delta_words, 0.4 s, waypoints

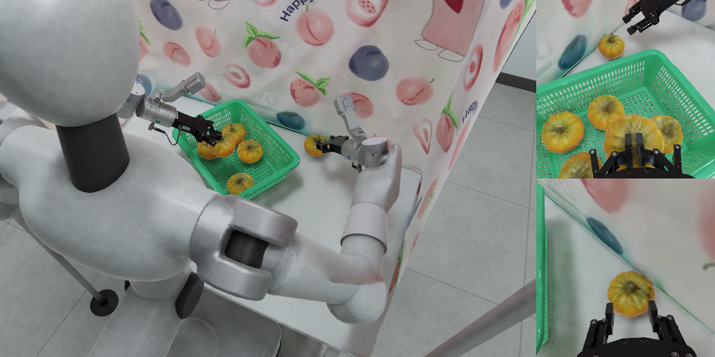R 175 857 779, -33 59 74, 92 2 39, 41. L -142 789 741, 80 60 10, 20 -10 -97, 5. Camera 960, 0 80 60, 100 0 0

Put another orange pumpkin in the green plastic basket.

R right 0 tipaway 0 open 1 L down 28 near 1 cw 1 tipleft 2 close 5
